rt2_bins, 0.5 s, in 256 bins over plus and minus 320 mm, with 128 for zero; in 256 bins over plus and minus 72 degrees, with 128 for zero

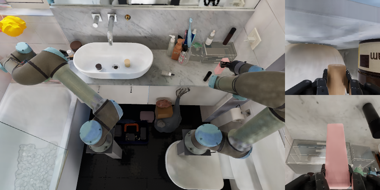R 514 -521 142, 76 8 -64, -10 100 0, 40. L 612 599 57, 25 -95 -17, 97 26 0, 33. Camera -185 36 988, 45 1 -89, 2 -100 0

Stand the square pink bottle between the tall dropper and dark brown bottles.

0 171 125 159 128 130 113 255 111 106 168 134 132 126 254
